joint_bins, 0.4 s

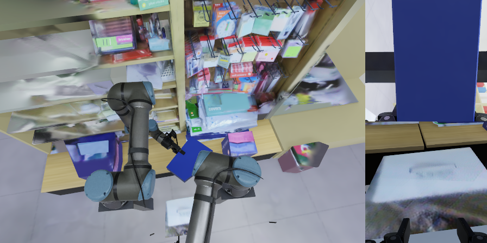R joints 71 -183 -80 -60 78 171, -248 -6 362, 82 -6 -57, -8 -100 0, 60. L joints -92 -173 -96 -90 41 89, 244 -56 563, -67 -74 0, -1 1 100, 66. Camera -154 -39 1804, 47 -2 -88, -9 -100 -2

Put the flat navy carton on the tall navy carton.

128 128 128 128 128 128 175 102 122 136 129 67 126 76
